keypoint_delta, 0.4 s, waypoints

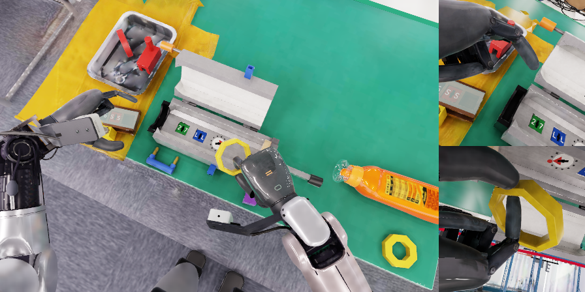R 44 624 121, -33 84 43, -27 -52 81, 8, tips 43 121 80, 48 115 140, 32 95 72, 10 104 72, -13 111 70. L -205 578 224, 79 60 -8, -22 15 -96, 89, tips 50 -81 145, 49 -164 153, 18 -97 70, -3 -104 71, -18 -108 68. Camera 759, 0 96 28, 100 0 0

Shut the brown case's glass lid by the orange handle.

R482492511493494510496499498t500500500 L596497478485492469531465465t500503500i500499500r500500500
